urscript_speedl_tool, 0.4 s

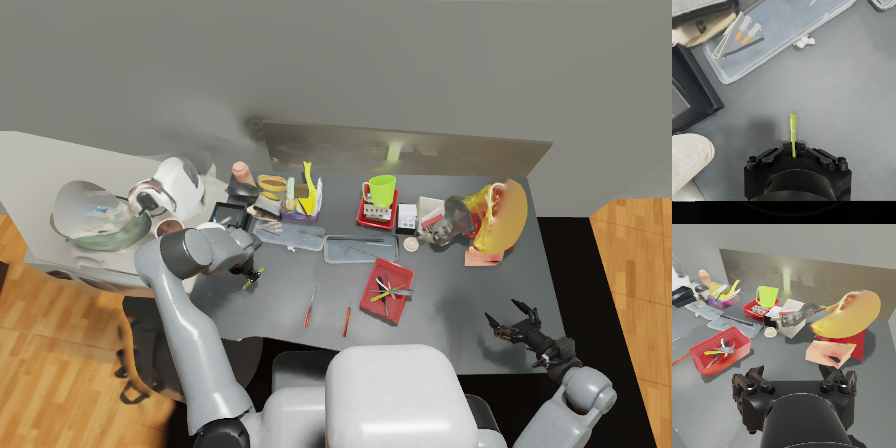R 470 1190 264, -34 59 73, 91 0 42, 89. L -266 1375 401, 1 100 1, 74 0 -67, 7. Camera 1386, 1 92 40, 100 -1 0

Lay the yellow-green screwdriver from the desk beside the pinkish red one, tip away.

speedl(in_tool([0.000, 0.000, 0.000, 0.00, 0.00, 0.00]), a=5) # right
rq_move(0) # right
speedl(in_tool([0.005, 0.008, -0.036, 0.00, 0.00, 0.02]), a=5) # left
rq_move(255) # left
